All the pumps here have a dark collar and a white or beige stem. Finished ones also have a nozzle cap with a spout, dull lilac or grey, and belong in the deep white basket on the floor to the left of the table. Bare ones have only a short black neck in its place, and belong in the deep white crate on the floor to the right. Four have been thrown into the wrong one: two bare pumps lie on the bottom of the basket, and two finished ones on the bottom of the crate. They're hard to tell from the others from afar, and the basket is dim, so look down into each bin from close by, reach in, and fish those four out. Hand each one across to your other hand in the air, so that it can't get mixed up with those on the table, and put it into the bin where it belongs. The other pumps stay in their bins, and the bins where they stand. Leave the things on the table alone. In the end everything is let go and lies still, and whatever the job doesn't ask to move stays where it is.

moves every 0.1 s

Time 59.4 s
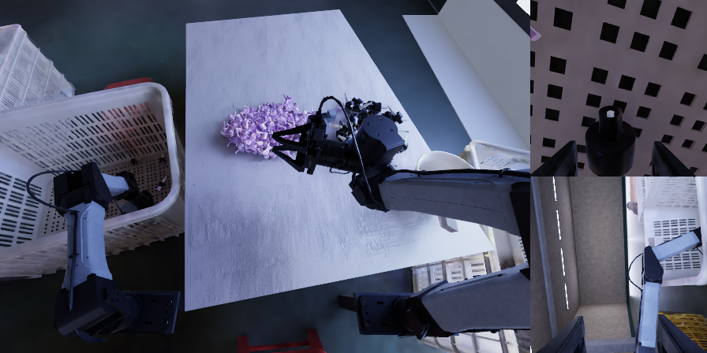C562 R507593322404502528501600498046 L372739335499600503448497585046

L503514499
L502507500
L503505498
L504504496
L505505495
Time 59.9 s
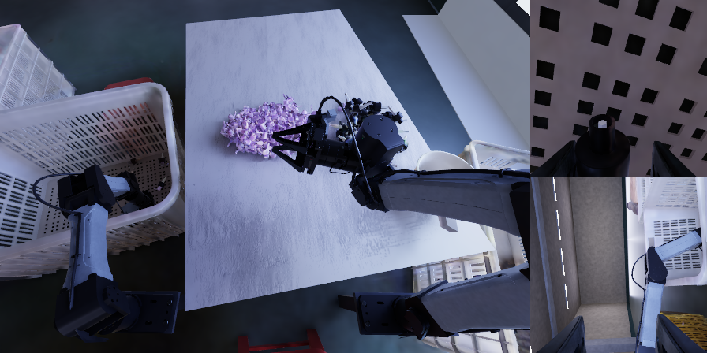C562 R507593322404502528501600498046 L371741336499600503447497585046

L505504495
L505505495
L504504496
L503504496
L501502497
hold
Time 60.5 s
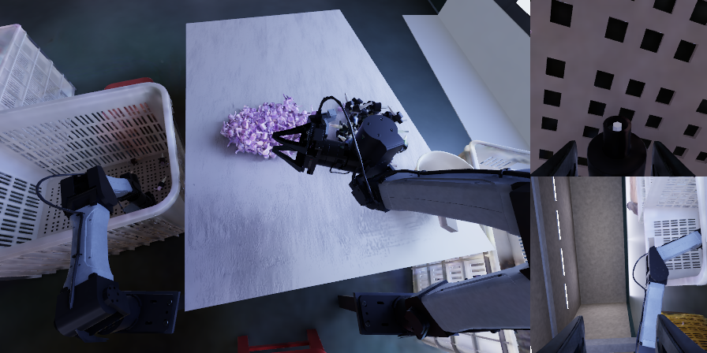C562 R507593322404502528501600498046 L373742335499600502448498585046

hold
hold
hold
hold
L499499501501500500460
